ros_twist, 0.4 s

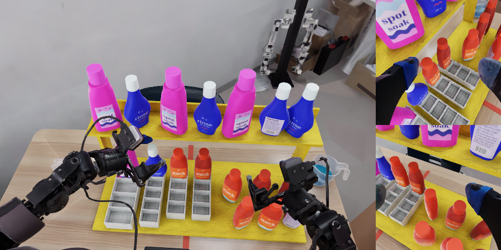R 308 -196 327, 84 44 -30, 47 -88 1, 90. L 347 80 338, 55 -75 -38, -83 -55 -11, 68. Camera -79 -25 940, 65 4 -76, 5 -100 0

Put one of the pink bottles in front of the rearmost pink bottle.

right_twist: {linear: {x: 0.011, y: -0.047, z: -0.005}, angular: {x: -0.02, y: -0.02, z: -0.45}}
right_gripper: {position: 0.090}
left_twist: {linear: {x: 0.037, y: 0.105, z: 0.097}, angular: {x: 0.01, y: 0.14, z: 0.43}}
left_gripper: {position: 0.067}
